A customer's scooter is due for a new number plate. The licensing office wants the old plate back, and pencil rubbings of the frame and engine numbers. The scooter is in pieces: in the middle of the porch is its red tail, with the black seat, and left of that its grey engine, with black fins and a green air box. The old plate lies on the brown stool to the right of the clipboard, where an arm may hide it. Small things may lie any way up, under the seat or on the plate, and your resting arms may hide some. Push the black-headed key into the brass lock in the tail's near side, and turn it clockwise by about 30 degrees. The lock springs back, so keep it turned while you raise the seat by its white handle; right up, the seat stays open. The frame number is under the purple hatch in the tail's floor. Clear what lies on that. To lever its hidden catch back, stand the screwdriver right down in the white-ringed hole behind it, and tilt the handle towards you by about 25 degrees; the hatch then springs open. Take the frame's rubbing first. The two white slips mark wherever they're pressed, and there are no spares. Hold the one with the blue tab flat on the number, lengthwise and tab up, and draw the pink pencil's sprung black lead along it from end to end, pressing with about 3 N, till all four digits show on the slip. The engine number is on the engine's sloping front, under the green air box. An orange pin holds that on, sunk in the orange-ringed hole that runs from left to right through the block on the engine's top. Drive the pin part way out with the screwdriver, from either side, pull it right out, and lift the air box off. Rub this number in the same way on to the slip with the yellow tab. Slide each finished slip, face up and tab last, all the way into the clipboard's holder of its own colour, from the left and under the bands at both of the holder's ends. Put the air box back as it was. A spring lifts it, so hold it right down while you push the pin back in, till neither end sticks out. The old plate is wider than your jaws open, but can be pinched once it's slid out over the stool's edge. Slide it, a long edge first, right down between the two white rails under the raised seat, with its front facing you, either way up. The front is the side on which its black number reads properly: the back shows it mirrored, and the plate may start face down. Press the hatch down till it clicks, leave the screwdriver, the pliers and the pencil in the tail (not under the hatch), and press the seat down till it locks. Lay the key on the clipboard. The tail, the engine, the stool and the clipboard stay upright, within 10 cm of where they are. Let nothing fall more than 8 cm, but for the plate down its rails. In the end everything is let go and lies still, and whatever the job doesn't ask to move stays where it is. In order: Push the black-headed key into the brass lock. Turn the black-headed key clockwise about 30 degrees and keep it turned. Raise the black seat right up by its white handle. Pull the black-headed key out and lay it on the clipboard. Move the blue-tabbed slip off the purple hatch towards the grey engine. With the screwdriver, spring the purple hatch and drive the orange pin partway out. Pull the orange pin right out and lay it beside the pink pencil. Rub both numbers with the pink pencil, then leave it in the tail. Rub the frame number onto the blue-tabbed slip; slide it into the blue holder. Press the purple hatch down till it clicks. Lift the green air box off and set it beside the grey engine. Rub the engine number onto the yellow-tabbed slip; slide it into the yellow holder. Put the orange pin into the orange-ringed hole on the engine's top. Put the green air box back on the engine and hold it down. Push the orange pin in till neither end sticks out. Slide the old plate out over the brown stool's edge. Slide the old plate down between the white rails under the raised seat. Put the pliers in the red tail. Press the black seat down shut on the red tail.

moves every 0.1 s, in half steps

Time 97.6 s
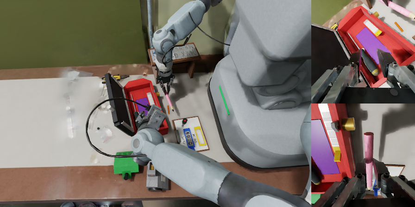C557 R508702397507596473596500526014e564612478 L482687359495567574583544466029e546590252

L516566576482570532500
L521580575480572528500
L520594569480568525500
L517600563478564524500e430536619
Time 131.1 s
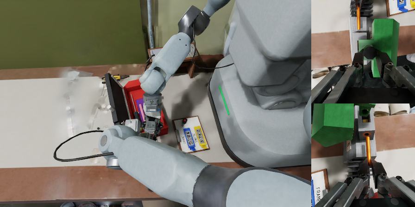C557 R488700324498584445400501506007e540624439 L491687300524596512597476497020e532562249

L497516498497500501490
L497520498
L499518497
L500514496
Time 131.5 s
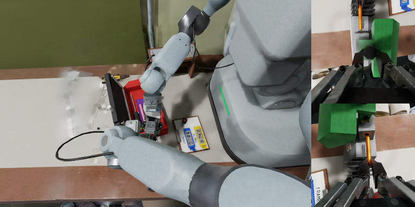C557 R488700324498584445400501506007e540624439 L491690300524597511597477498020e531563250

L498508499
L497504501
L494504501
L494502501
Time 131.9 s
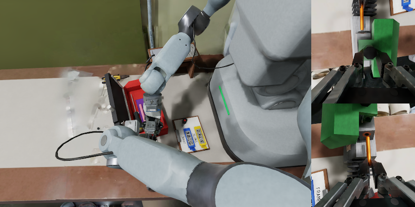C557 R488700324498584445400501506007e540624439 L490690300523597511597477498020e531564250

L499504502502500504490
L503506499506500509490
L506508499511498516490
L507512497512498522490
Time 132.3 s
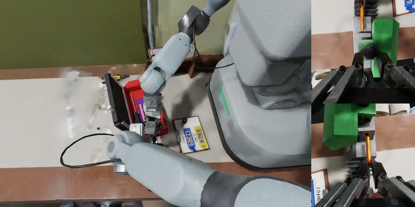C557 R488700324498584445400501506007e540624439 L491692300516597516599485497020e537564246

L508512498514500523490
L507510497516500524490
L506508499513498517490
L506506499507498511490
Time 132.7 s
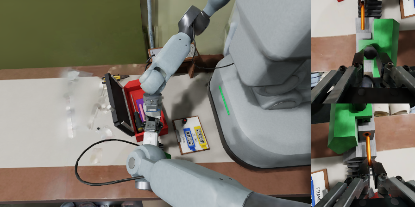C557 R488700324498584445400501506007e540624439 L492694299502597525600499497020e547564240

L502502501503500507490
hold
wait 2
L500502500
L500504500
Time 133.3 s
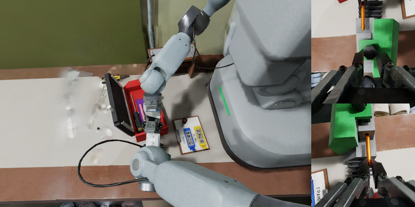C557 R488700324498584445400501506007e540624439 L492694299500597526600501497020e549564239

L500510500
L500514500
L500516500
L500518500
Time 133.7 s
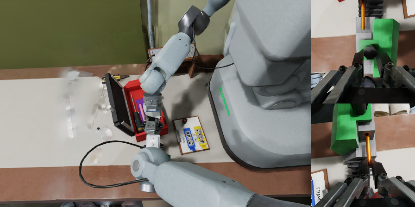C557 R488700324498584445400501506007e540624439 L492697299500597526600501497020e548565240

L500514500
L500510500
L500508500
L500506500
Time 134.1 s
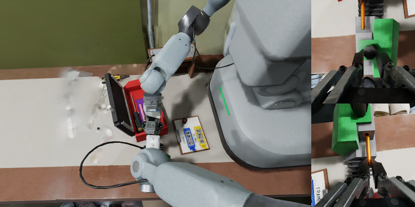C557 R488700324498584445400501506007e540624439 L492698299500597526600501497020e548565240

L500506500
L500506500
L500506500
L500506500
L500506500
L500506500
L500506500
L500506500
L500506500
L500506500
L500506500
R502500497503500499495 L500506500
R503502495506502499495 L500506500
R503498492 L500506500
R502498494 L500506500
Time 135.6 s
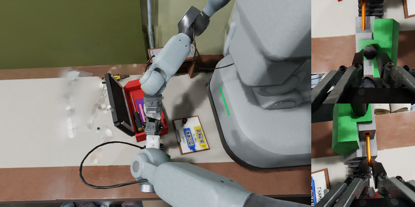C557 R488701323498585447400502507007e539624438 L492698299500597526600501497020e548565240

R500498493 L500506500
R499498490 L500506500
R499498483 L500506500
R498500480 L500506500
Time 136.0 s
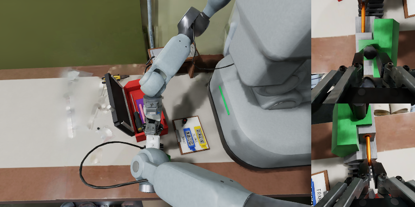C557 R488700321498585447400502507007e539624437 L492698299500597526600501497020e548565240

R500498474 L500506500
R499498471e481494481 L500506500
R499498468e480492480 L500506500
R497500472 L500506500
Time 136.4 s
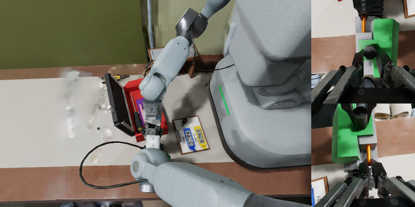C557 R488700316498585447400502507007e536623433 L492698299500597526600501497020e548565240

R499500476 L500506500
R499500483 L500506500
R498498492 L500506500
R499498497 L500506500
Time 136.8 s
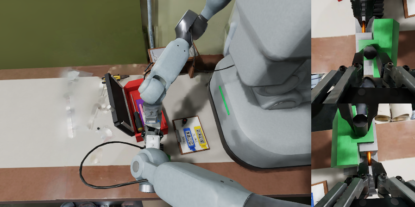C557 R488701313498585447400502507007e535623430 L492698299500597526600501497020e548565240

L500506500
L500506500
L500506500
L500506500
L500506500
L500506500
L500506500
L500506500
L500506500
L500506500
L500506500
R499500497500500500514 L500506500
R499500497500500500512 L500506500
R500500500500500500508 L500506500
L500506500
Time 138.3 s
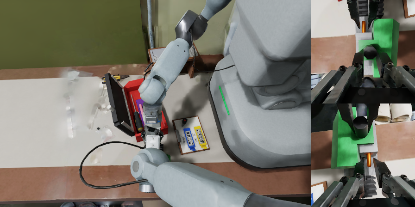C557 R488700313498585447400501506017e536623430 L492698299500597526600501497020e548565240

L500506500
L500506500
L500506500
R501502506494500501500 L500506500
R501502510487498501500 L500506500
R503502518475498498500 L500506500
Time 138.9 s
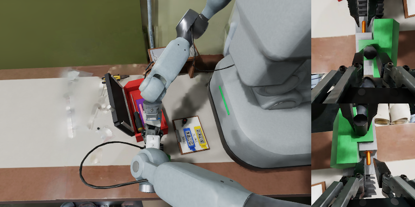C557 R487700314498581441400501505017e537624434 L492698299500597526600501497020e548565240

R501500524465500499500 L500506500
R502506527474500500500 L500506500
R503510521484500499500e509498531 L500506500
R501500506491500499484e498494515 L500506500
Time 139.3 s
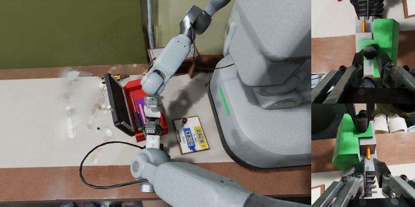C557 R488700318498569428400502505013e542624441 L492698299500597526600501497020e548565240

R500506507500500500483 L500506500
R502502501500500500491 L500506500
L500506500
L500506500
L500506500
R502500497 L500506500
R501500491 L500506500
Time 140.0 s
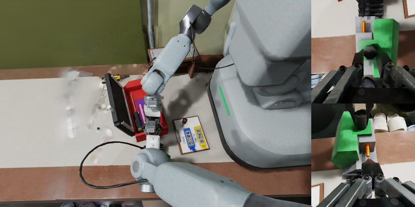C557 R487700318498569428400501505000e542624441 L492698299500597526600501497020e548565240

R501500484 L500506500
R501500477 L500506500
R498500473 L500506500
R498502473 L500506500
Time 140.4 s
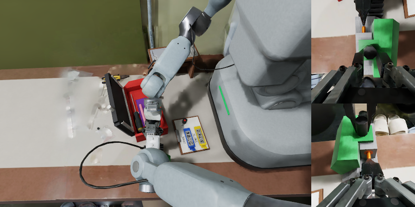C557 R488700314498569427400501505000e541624438 L492698299500597526600501497020e548565240

R498502477e481494486 L500506500
R498502480e480492490 L500506500
R499502487 L500506500
R502500489 L500506500
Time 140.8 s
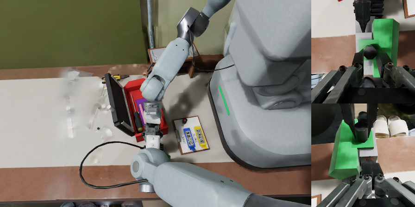C557 R487701310498569428400501505000e538624437 L492698299500597526600501497020e548565240

R501500506 L500506500
R500498519 L500506500
R500498526 L500506500
R503498525 L500506500
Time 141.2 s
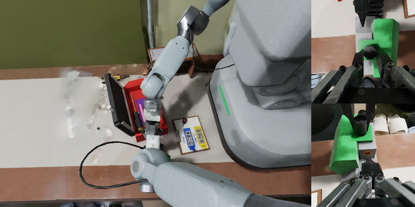C557 R487701314497569428400501505000e539623439 L492698299500597526600501497020e548565240

R504496512e494492517 L500506500
R501496503e490494508 L500506500
R499496497 L500506500
L500506500
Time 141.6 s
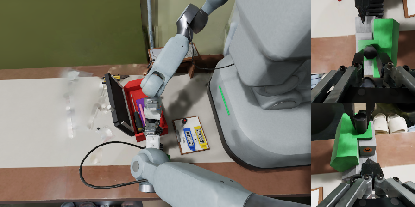C557 R487701316498569428400501505000e538622442 L492698299500597526600501497020e548565240

L500506500
L500506500
L500506500
L500506500
L500506500
L500506500
L500506500
L500506500
L500506500
R502492508 L500506500
R501484517 L500506500
R504486550499514490500 L500506500
R504488576497530482500 L500506500
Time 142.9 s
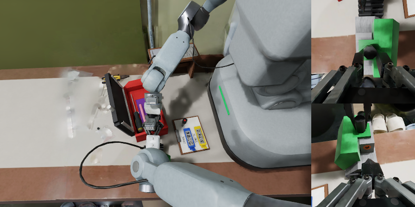C557 R488698322496569427401506511000e543622447 L492698299500597526600501497020e548565240

R510506601498552473500 L500506500
R513516610496566465500 L500506500
R523514621499572468500 L500506500
R517506631502574475500 L500506500
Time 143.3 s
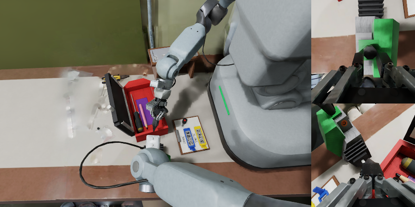C557 R489701343480571432418525551000e564624459 L492698299500597526600501497020e548565240

R522488627501570484500e646486542 L500506500
R517482631504570490500e636476532 L500506500
R520472626505566496500 L500506500
R519466623506562499500 L500506500
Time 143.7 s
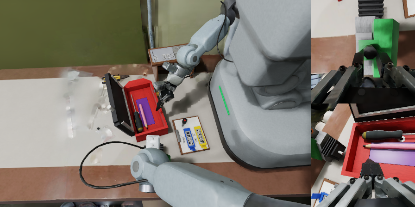C557 R494697373452575454460529587000e596619465 L492698299500597526600501497020e548565240

R518462625503560502500 L500506500
R516460624503558507500e605456498 L500506500
R520460626502556508500e595454496 L500506500
R519460623502554508500 L500506500
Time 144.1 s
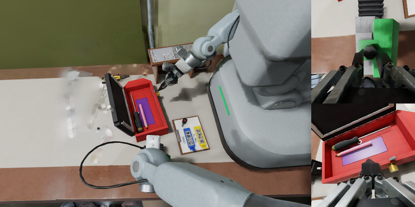C557 R497689399434572480499526597000e617611463 L492698299500597526600501497020e548565240

R520462626500552507500 L500506500
R520460626500550507500 L500506500
R519464630501548506500 L500506500
R519466628500546504500 L500506500
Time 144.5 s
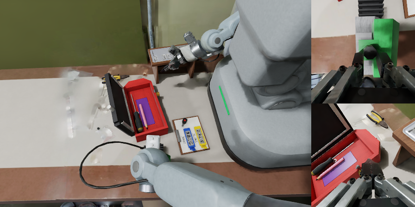C557 R501681424428569505532527591000e631604459 L492698299500597526600501497020e548565240

R518472632501542498500 L500506500
R518478632500540496500 L500506500
R516484636504538490500 L500506500
R518492637505538482500 L500506500
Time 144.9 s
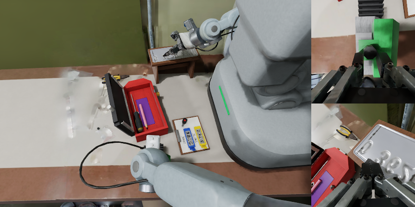C557 R506679450437573525558523578000e635602455 L492698299500597526600501497020e548565240

R513500633509534475500 L500506500
R509508631512530470500e448546507 L500506500
R506512599512522474500e445540515 L500506500
R503510570512512481500 L500506500
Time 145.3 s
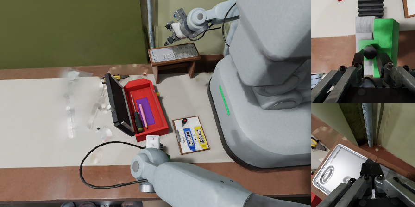C557 R508680472458581540575506566000e628608455 L492698299500597526600501497020e548565240

R503508533505506489500 L500506500
R500502514 L500506500
R501502506 L500506500
R504502505 L500506500
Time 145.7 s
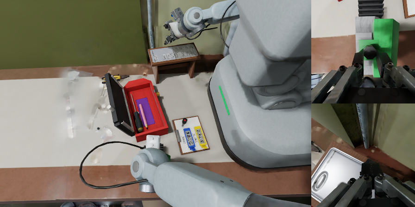C557 R508680474461582542576503565000e625610456 L492698299500597526600501497020e548565240

R504502505 L500506500
R502502504 L500506500
R502502504 L500506500
R504502505 L500506500
R504502505 L500506500
R504502505 L500506500
R504502505 L500506500
R504502505 L500506500
R503502502 L500506500
L500506500
L500506500
L500506500
R503508502 L500506500
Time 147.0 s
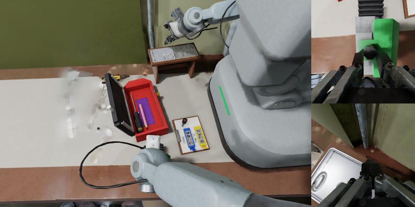C557 R508681475462582542576502565000e625610456 L492698299500597526600501497020e548565240

R505514503 L500506500
R505520503 L500506500
R504524500 L500506500
R503520499 L500506500
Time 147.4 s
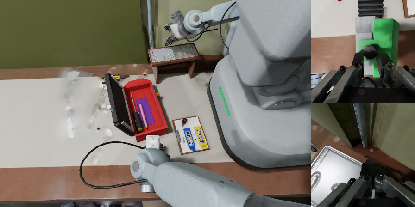C557 R509684475462582543576502565000e625610456 L492698299500597526600501497020e548565240

R503514499e495498511 L500506500
R500508500e495498511 L500506500
R498508499 L500506500
R499506497 L500506500
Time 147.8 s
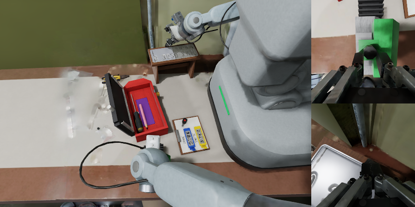C557 R509686475462582543576502564000e625610457 L492698299500597526600501497020e548565240

R499508497 L500506500
R501506498 L500506500
R502506497 L500506500
R502506497 L500506500
R502506497 L500506500
R502506497 L500506500
R502506497 L500506500
R502506497 L500506500
R502506497 L500506500
R502506497 L500506500
R502506497 L500506500
R502506497 L500506500
R502506497 L500506500
R502506497 L500506500
R502504494 L500506500500500500519
R503502492 L500506500500500500519
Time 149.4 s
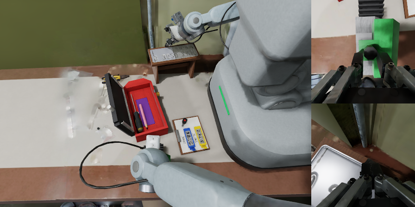C557 R509686476461582543576502565000e625610457 L491698300500597526600501497027e548565240

R505502482 L502492497500500500516
R508502469 L504480493498500499505
R507502462 L502454489
R506504461 L499432490
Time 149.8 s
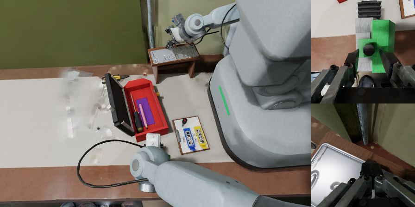C557 R510686471462581544576501564000e625610455 L492691298500597526600500497037e551562238

R505502463 L507420519507510516500
R506502461e496502502 L517418551512520529500
R506502461e496500507 L541450597517536530500
R506504464 L543480627520546529500
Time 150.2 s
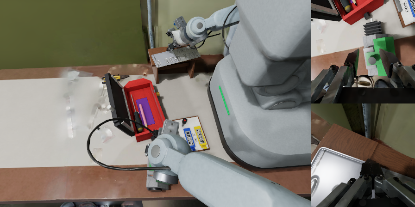C557 R511686466462581544577502564000e625611455 L494678311486592535595522479037e560558234

R505502470 L553506633521548523500e500532504
R503502476 L552518627519548522500e485542512
R500492488 L543520627519546519500
R498482499 L540520627518544516500
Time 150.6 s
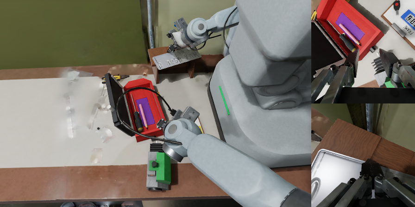C557 R512685462462582542576502565000e625611454 L502680339487584553577542453037e555565237

R497474508 L538526623519542514500
R495468516 L538530619519542514500
R495478508 L535530617521542516500e455566545
R495488504 L534528618522542514500e457572553
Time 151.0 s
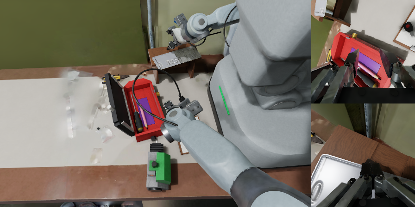C557 R511682464462582542576502565000e626610455 L509685366498573569553559439037e544577246

R497494501 L527526619522538514500
R497494501 L522522618524536515500
R497494501 L522522618525536516500
R497496501 L523522616525534516500
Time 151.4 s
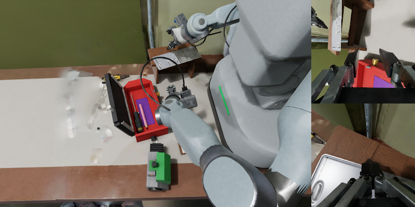C557 R511681464462582542576502565000e626610455 L515686394511558581526577441037e534590261

L522518618527532517500e471568588
L520514619528530520500e476566594
L512504619529526521500
L509496617531524522500
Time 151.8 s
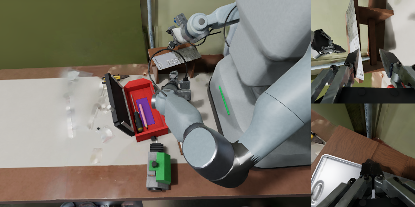C557 R511681464462582542576502565000e626610455 L520685421523541588501591458037e528601280

L503496585524514518500
L500500552516506512500
L499506521506502506500
L500508504
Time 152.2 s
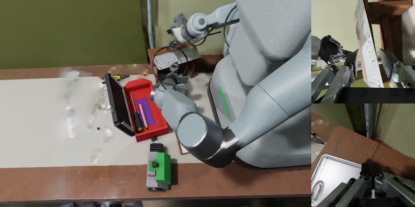C557 R511681464462582542576502565000e626610455 L520684431525533591492594468037e526605290

L499508497
L501506498
L504504498
L504504498
L503506499
L501506498
L502506497
L502506497
L501504498
L501504498
L501504498
R481492497491496499514 L507510511500498500500
R459484493482494498507 L511514524500494500500
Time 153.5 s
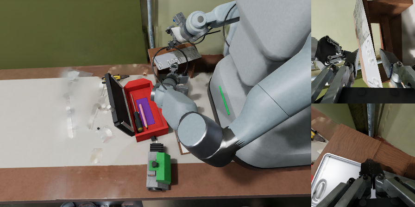C557 R509681463462585537575504566005e624611457 L520685433523533591492594468037e526606291

R415470492472488506510 L518520540
R387468483462482511505 L515520547499496497500
R376478483470478521513 L508516540
R376496479480474528510e446484570 L503514525
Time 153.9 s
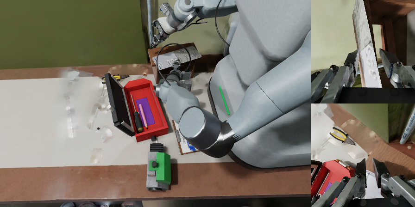C557 R485675458447584510562530573016e613613464 L523688441522533592494594467037e528610297

R388522465488470530516e449480570 L499514521e514518519
R389532466500468533511 L501512522e517520518
R400552456509466531517 L502508515
R399560458517466532512 L501506510
